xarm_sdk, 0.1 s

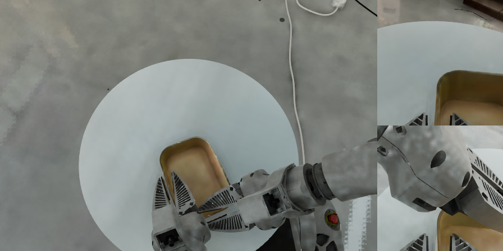R 380 157 39, -17 69 -70, 92 36 14, 22. L 452 237 35, 79 21 -57, 36 -92 15, 21. Camera 328 185 705, 35 2 -94, 2 -100 -1
right.set_servo_cartesian([379.7, 157.3, 39.5, 168.8, -44.3, 119.4])
right.set_gripper_position(153)
left.set_servo_cartesian([452.5, 236.8, 35.1, 165.2, -53.8, 33.1])
left.set_gripper_position(151)

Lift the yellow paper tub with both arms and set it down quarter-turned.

right.set_servo_cartesian([379.4, 157.6, 38.8, 168.8, -44.3, 119.3])
right.set_gripper_position(8)
left.set_servo_cartesian([454.8, 237.7, 37.4, 164.7, -54.1, 33.6])
left.set_gripper_position(6)
